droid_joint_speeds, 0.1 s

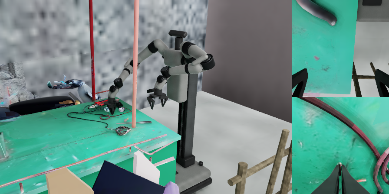R joints -40 36 -55 -86 -31 23 -71, 491 -170 12, 1 0 -100, 98 22 1, 3. L joints -54 72 -74 -142 -7 59 -57, 310 172 141, 3 0 -100, -100 1 -3, 89. Camera 1312 1494 817, -53 -78 -34, -83 56 0

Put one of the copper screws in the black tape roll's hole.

[-0.07, 0.09, -0.01, -0.18, 0.07, 0.05, -0.07, 0.99, 0.00, 0.00, 0.00, 0.00, 0.00, 0.00, 0.00, 0.01]
